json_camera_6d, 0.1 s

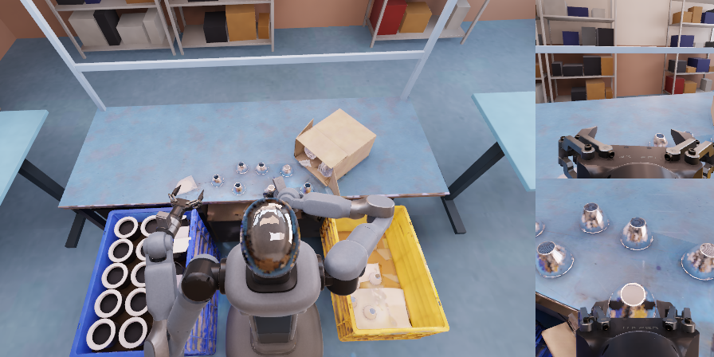R 19 63 1446, -23 -7 97, 92 -35 19, 70. L -327 38 1218, 24 -69 69, 97 19 -14, 103. Camera 1298, -2 -53 -85
{"right": {"position": [0.019, 0.063, 1.446], "rotation": [-0.329, -0.933, -0.149, 0.916, -0.353, 0.190], "gripper": 0.070}, "left": {"position": [-0.327, 0.038, 1.218], "rotation": [0.039, -0.700, -0.713, 0.971, 0.195, -0.138], "gripper": 0.103}}

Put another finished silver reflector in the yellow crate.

{"right": {"position": [0.023, 0.066, 1.440], "rotation": [-0.328, -0.932, -0.157, 0.915, -0.354, 0.194], "gripper": 0.063}, "left": {"position": [-0.327, 0.038, 1.218], "rotation": [0.039, -0.700, -0.713, 0.971, 0.195, -0.138], "gripper": 0.103}}
